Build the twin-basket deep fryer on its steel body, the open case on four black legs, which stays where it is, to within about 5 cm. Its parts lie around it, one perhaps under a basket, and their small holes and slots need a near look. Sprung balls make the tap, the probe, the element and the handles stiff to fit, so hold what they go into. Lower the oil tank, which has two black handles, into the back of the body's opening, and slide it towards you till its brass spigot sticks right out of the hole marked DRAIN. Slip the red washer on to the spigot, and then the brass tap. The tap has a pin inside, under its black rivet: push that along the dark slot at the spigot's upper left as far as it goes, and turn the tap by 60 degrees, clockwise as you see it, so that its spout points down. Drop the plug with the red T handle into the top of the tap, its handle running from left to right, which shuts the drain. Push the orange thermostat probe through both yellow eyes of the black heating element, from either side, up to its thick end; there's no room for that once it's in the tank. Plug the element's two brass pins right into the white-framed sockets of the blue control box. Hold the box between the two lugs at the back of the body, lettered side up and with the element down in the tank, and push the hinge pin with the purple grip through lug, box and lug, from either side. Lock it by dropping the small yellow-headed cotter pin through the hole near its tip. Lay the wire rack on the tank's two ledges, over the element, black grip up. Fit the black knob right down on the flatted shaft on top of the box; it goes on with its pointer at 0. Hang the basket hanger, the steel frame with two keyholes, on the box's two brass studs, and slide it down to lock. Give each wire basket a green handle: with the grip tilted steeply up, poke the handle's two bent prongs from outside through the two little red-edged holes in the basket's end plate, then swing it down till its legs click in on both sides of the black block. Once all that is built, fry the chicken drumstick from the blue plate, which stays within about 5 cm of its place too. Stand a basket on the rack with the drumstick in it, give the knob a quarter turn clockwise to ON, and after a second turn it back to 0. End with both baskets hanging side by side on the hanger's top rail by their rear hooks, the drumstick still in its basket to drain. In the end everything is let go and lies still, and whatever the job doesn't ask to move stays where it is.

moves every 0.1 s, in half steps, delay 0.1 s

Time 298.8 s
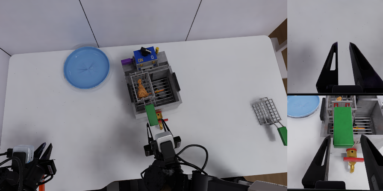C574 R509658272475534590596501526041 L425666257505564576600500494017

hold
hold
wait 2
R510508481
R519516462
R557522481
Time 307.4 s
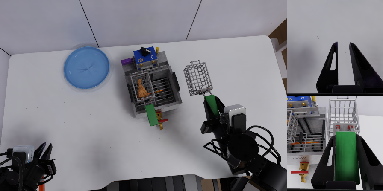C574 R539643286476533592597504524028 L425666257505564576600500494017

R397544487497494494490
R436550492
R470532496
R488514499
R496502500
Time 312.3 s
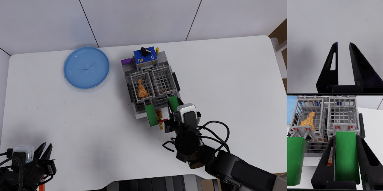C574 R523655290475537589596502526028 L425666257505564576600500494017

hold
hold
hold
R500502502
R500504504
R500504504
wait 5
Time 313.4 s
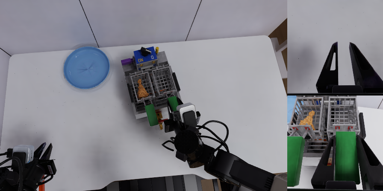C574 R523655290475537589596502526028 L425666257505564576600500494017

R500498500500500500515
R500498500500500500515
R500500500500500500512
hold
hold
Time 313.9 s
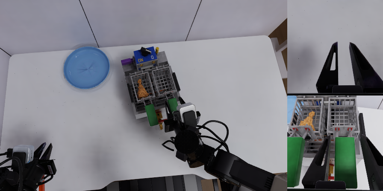C574 R523655290475537589597502526041 L425666257505564576600500494017

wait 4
R508498471
R515496441
R518496422
R518488420
R540488436
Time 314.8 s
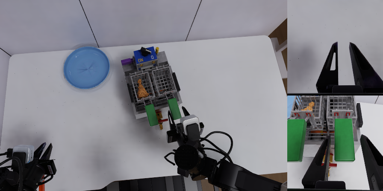C574 R526656279477538590597501524041 L425666257505564576600500494017

R562488455
R559486477
R542486489
R521492494
R510500497
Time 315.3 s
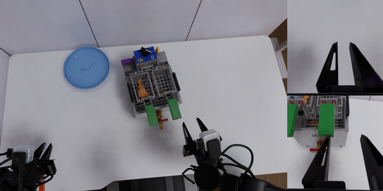C574 R536653273475537590596502526041 L425666257505564576600500494017

hold
hold
hold
hold
hold
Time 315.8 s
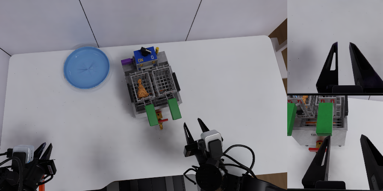C574 R536654272475537589596502526041 L425666257505564576600500494017

hold
hold
hold
hold
hold
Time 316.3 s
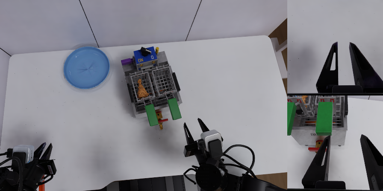C574 R536654272475537589596502526041 L425666257505564576600500494017

hold
hold
hold
hold
hold
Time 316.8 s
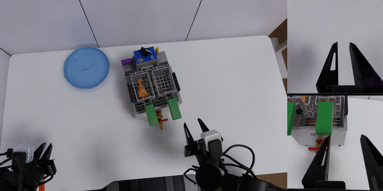C574 R536654272475537589596502526041 L425666257505564576600500494017

done
